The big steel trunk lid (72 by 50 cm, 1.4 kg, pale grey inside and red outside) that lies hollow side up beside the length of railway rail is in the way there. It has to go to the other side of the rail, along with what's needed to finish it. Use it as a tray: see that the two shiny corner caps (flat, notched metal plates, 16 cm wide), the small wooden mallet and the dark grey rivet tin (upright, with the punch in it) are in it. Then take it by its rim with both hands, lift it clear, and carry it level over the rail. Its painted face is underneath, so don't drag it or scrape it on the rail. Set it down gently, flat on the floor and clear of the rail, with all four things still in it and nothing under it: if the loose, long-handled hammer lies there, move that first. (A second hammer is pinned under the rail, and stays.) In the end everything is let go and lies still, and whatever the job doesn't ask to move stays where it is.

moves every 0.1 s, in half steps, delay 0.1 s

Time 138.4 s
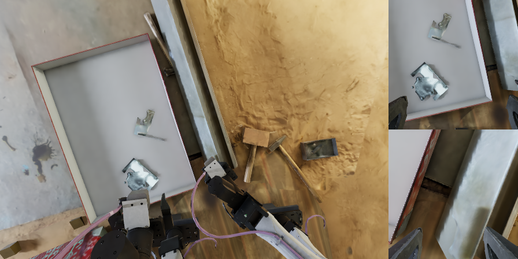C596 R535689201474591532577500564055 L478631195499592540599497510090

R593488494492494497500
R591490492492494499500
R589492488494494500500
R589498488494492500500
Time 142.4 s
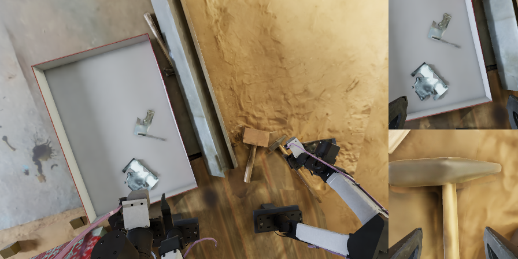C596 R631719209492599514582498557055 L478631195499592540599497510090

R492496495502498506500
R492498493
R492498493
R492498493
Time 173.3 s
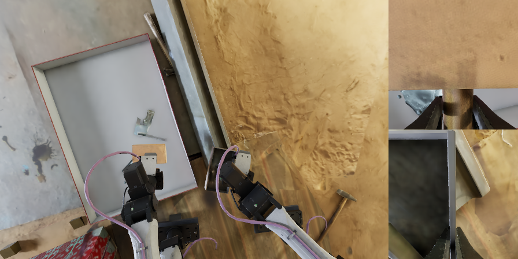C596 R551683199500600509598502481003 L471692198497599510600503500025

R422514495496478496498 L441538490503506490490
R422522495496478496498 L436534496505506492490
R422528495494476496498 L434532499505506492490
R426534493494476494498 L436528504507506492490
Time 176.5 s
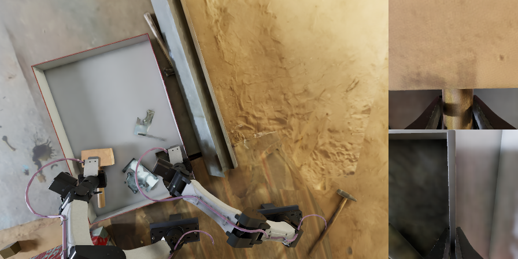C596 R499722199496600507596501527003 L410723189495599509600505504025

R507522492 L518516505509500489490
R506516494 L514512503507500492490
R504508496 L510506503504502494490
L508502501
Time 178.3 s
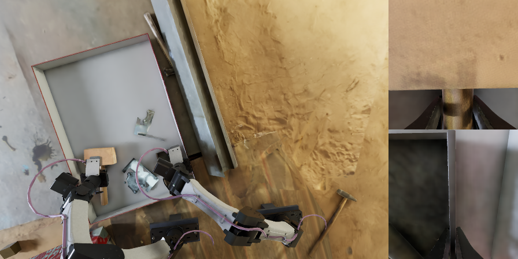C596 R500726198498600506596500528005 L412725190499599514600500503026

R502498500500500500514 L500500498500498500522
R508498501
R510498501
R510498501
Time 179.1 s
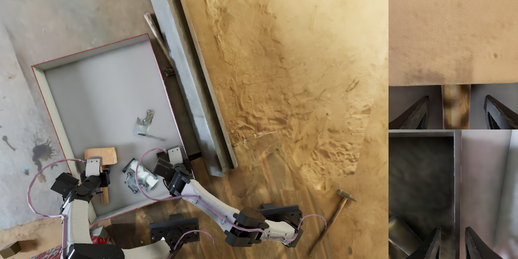C596 R500723197497600505596502528021 L413725190500599513600499503049

R497400520508500503500 L484398505504498504500
R496402530514500505500 L477396508508496505500
R502424554524500506500 L461410511516492503500
R507446575534500508500 L451424511522488502500
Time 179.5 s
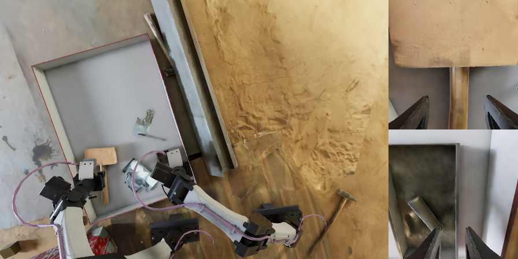C596 R499709199495600508596503529021 L411713191499599516600501504049

R509472595541502511524 L437442514530484502500
R511488607545502511524 L429452519534482504500
R500494614549502513513 L424464527538482507500
R490490618553502518500 L420474532540482507500
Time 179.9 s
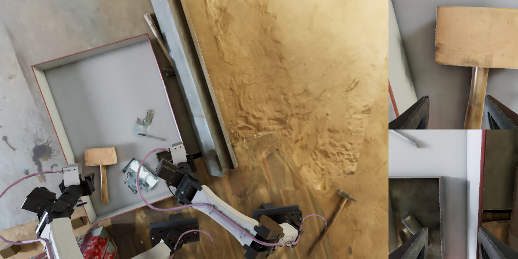C596 R502705209492597523596501529045 L402705191496596528599500513049

R484484587541500515500 L442486530530488506500
R482478585541500517500 L446498528528490504500
R480476581539500517500 L450502527526490504500
R486478579539502517500 L446502526528490506500
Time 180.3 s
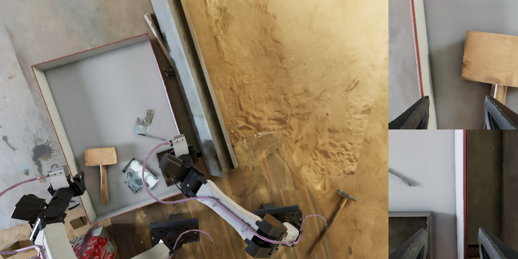C596 R503706220488591539595500530045 L393703194491591541598500521049

R489480567531502514500 L455498519522492508500
R488482559527502512500 L459500519518494507500
R486484553525502512500 L463502519516494507500
R487488549523502512500 L465508518516496505500
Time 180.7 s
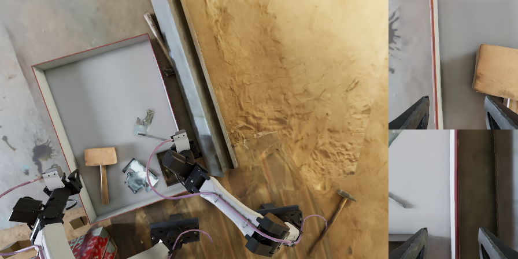C596 R503707227484586548595500531045 L388703195488587548597500525049

R491494543521502510500 L467510514514496505500
R493496542519504509500 L467506512512496507500
R493498540518504507500 L467504514512496507500
R495500538518504507500 L467502516512496507500
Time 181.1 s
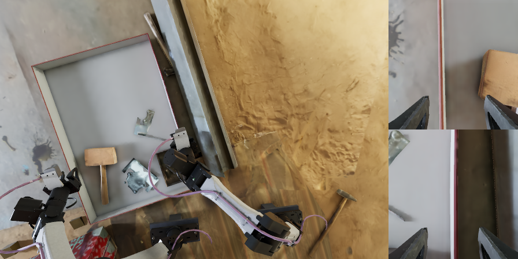C596 R502706230481582554595501531045 L386705196486585552596499528049

R497504536516504507500 L469504514512496507500
R500508530512504505500 L473502510510496507500
R498506524510504505500 L477500508508498505500
R496506522508502503500 L483500509506500504500
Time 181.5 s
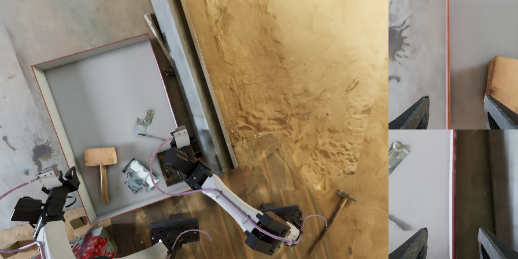C596 R502706233480580557595502531045 L383706197484583554596500529049

R497508518508502503500 L487502507
R499508516506504502500 L487502507
R499508516506504502500 L487502507
R501512512 L488502505
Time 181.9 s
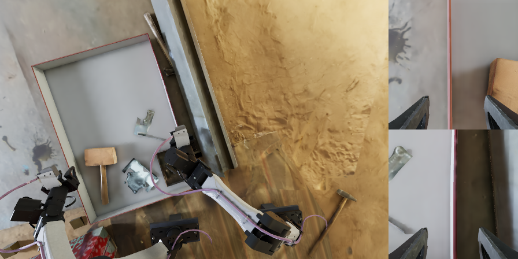C596 R501705234479578558595502531045 L383706197483582555596500529049

R503514510 L490498503
R504516504 L494496502
R504518500 L498496502
R502514496
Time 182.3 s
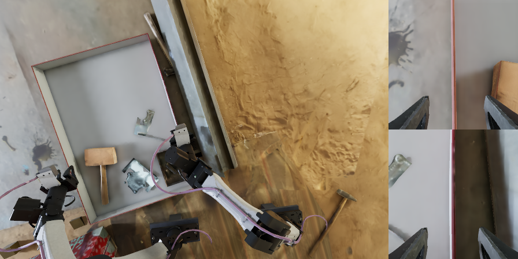C596 R501705236479577561595503530045 L381706198483581556596500529049

R500508496
hold
hold
hold
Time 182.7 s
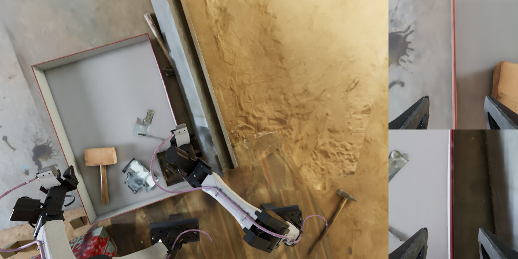C596 R502706236479577560595502530045 L381706198482581556596500529049

R501526492488500495500 L501530492488498495500
R501550484478500492500 L501554488478498492500
R501562482474500492500 L503572482472498492500
R503562482478500494500 L511578481476498492500
R503550486484500499500 L515570483482500493500
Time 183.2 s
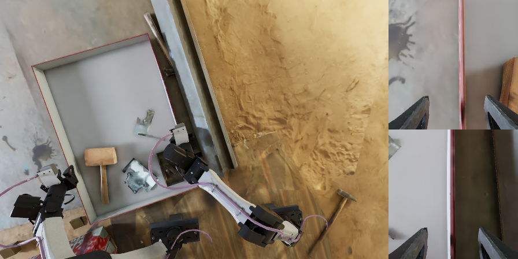C596 R502714234483582555595500530045 L379712197483584551595500531049

R498536494492500503500 L511556491488502497500
R492524499496500506500 L506544496490502499500
R490514501498500506500 L502530498494502504500
R490514501498500506484 L500524500494502506480
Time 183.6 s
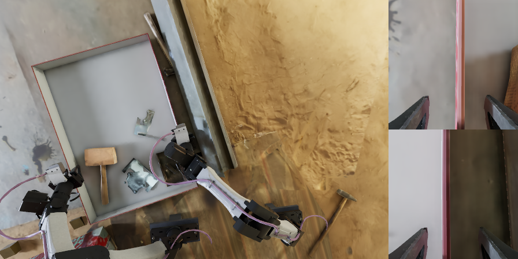C596 R503721233485584552595499530045 L381720195486587548595498532049

R492514501498500506484 L500522502496502506480
R490514501498500506492 L504530500494502502490
R490512501498500506500 L508534497494502500500
R490512501498500506500 L510534497492502499500
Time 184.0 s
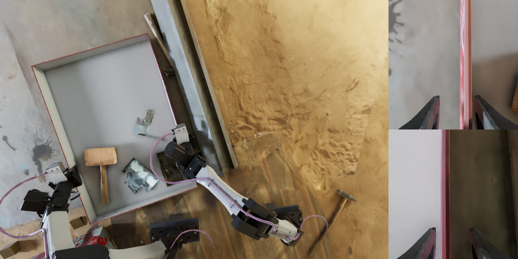C596 R503723233485584552595499530030 L380722195484586548595499532030

R490512501498500506500 L508528499494502502500
R490506503498500506500 L506520498494502502500
R490504503498500506500 L506518498494502502500
R490504501498500506500 L506518498494502502500
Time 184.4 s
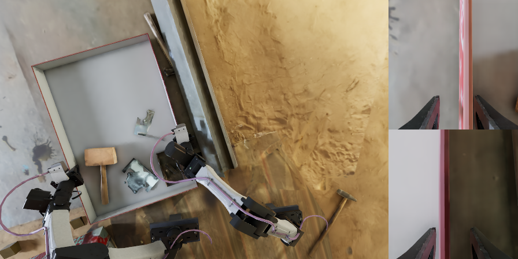C596 R503725233485584552595499530030 L380723195485587548595499532030

R490504501498500506500 L506518498494502502500
R492504501498500506500 L508518499494502502500
R492504501 L508518499494502502500
R496504500 L508518497
R498504500 L508516499
R498504498 L508516499
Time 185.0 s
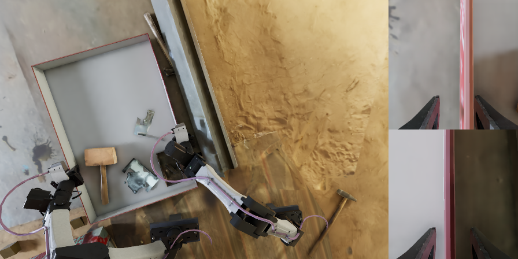C596 R502725233483584551595502530030 L380724195484587547595500532030

R500504498 L508516499
L508514499
R500504498 L508514499
L508514499
L508514499
L508514499
L508514499
L508514499
R500502498500500500488 L508508499498502498488
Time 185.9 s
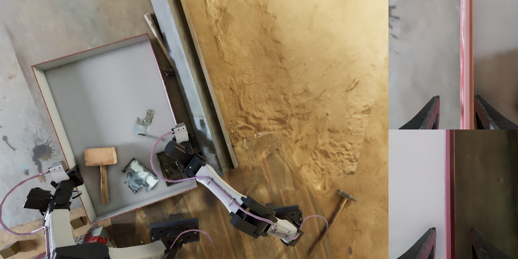C596 R502725233482584551595502530030 L380724195484587546595501532030

R500500498500500500488 L508502499498502498488
R500502496498500500483 L504502498498502500483
R500502496498500498489 L496500496500500502489
R498502496500500500493 L490500493500500506495
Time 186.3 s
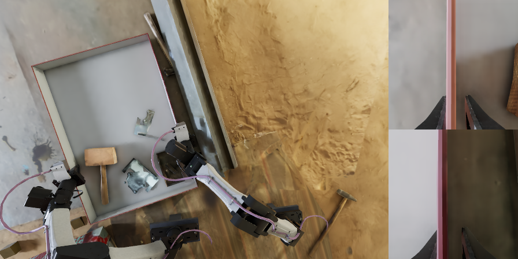C596 R502725234482585550595503530013 L383724196487588546595498531012

R504502496504504498500 L492500497
R504502496504506496500 L492498497
R506502496504506496500 L492498497
R506502498504506496500 L492500497
R506502498504504496491 L492498497502502504490
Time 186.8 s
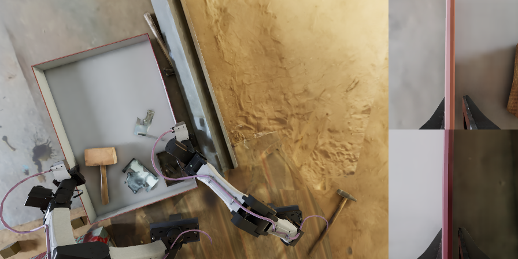C596 R502725234480585549595504531009 L383724196487588545595498531010

R506502498504504496491 L492498497502502504490
R508504499504506496493 L496498500504506504494
R512510499504508494500 L500496502508508501500
R512510499504506494500 L500496502508506501500
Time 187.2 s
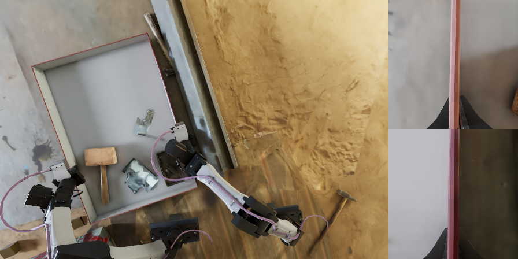C596 R501723234479585549595505532003 L382725195484589542595502532003

R512510499504506494500 L500498502508504499500
R508504507508504495498 L495490508512504501498
R505498512512504497498 L493484514516504501498
R501490516514504497498 L489476517520504503498
R497484520516504497498 L487470521522504504498
R496474522518504497498 L484460523524504504498
R496466522518504499498 L484452523524504504498
R496450522518504499498 L484438523524504504498
R496436522518504499498 L484422523524504504498
R500406522516504497498 L488394523522504502498
R502374522516504497498 L490366523520504501498
R514330523514504495498 L502326526520504499498
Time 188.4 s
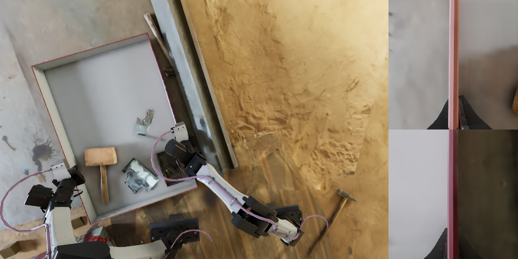C596 R501724234480585549595505531003 L382725195484589542595502532002

R512332525514504495498 L500326528520504501498
R506330532518502497498 L494332532522502504498
R493330542522500504498 L482336535528498508498
R489336543524498506498 L475340536530496508498
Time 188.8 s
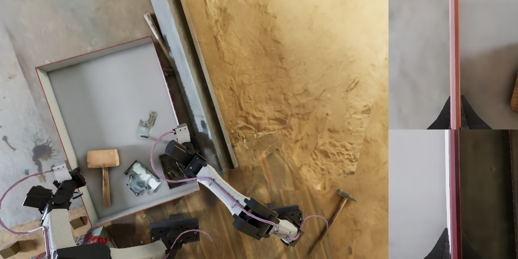C596 R505723231486588545596501528003 L385723193489592538596499529002

R487338545526498506498 L473342538529496510498
R487338545526498508498 L473342538529496510498
R485342545526498508498 L471344540529496510498
R481352547525498510498 L469352542531496512498
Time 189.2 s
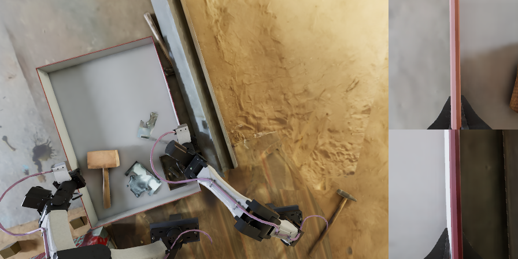C596 R506720230487589544596500528003 L386721193491592537596498529002

R475370548527498512498 L465364546531498514498
R485346547525498512498 L474336550531498516498
R487366541523498512498 L477356546527500516498
R512354535517500509498 L501348542521500512498
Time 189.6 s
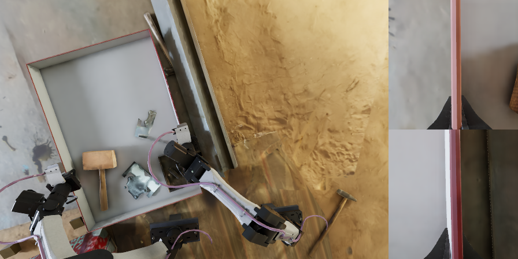C596 R505708233486587547596499529003 L386710194490591540595497530002

R534352530512500505498 L521350542515500509498
R533390520506500502498 L520390531512500507498
R521428513 L509428521510500507498
R503464508 L493460512510500507498
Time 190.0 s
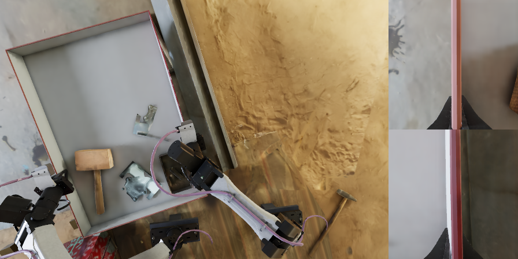C596 R509690237486585551596499528003 L390692199489589544595496530002

R494488504 L483478507507500509498
R490492501502500506498 L480480503507500509498
R488490501504500506498 L480480503507500509498
R490492501504500506498 L480480503507500509498
R490492501504500506498 L480480505507500509498
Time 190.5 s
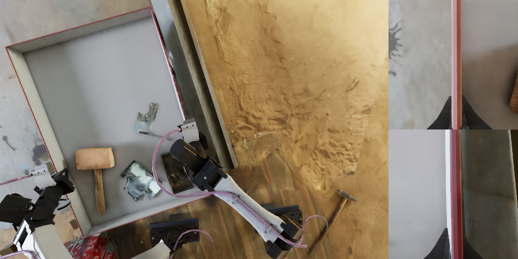C596 R510688238486585552596498528003 L391691200490589545595496530002

R492492503502500506498 L481480507507500509498
R494492504 L483480509507500509498
R496492506 L485482511507502509498
R496494504 L485482511507502509498
